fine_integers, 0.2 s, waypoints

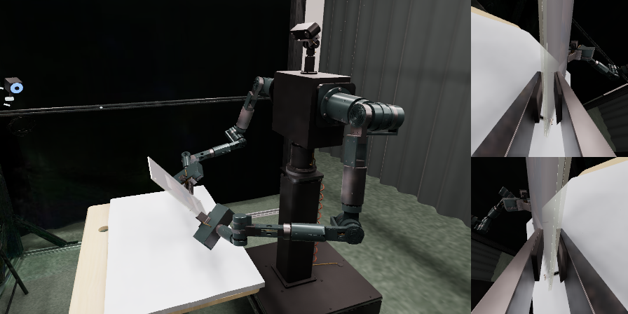R 536 -133 108, 13 94 -30, 74 -30 -60, 13. L 534 89 107, 23 -95 -20, -72 -31 63, 11. Base. Camera 743 1120 738, -30 -89 -34, -95 32 0
53597,-13272,10838,-18046,-7076,-6952,1321,53395,8881,10703,17511,-5772,8001,1127,0,0,0

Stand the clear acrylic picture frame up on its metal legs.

53830,-13273,10755,-17799,-7503,-7764,0,53396,8672,10558,17133,-6386,8727,0,-3,0,1
